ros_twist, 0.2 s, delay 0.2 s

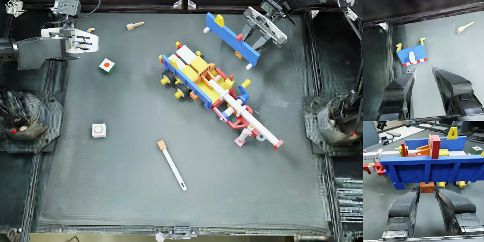R 205 -177 107, -66 70 -27, 73 69 -2, 24. L 228 320 120, 66 4 -75, -6 -99 -11, 27. Camera -362 5 993, 35 0 -93, 1 -100 0

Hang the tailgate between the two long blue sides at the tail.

right_twist: {linear: {x: 0.000, y: 0.000, z: 0.000}, angular: {x: 0.00, y: 0.00, z: 0.00}}
right_gripper: {position: 0.000}
left_twist: {linear: {x: 0.018, y: 0.027, z: -0.026}, angular: {x: -0.11, y: 0.12, z: 0.18}}
left_gripper: {position: 0.027}
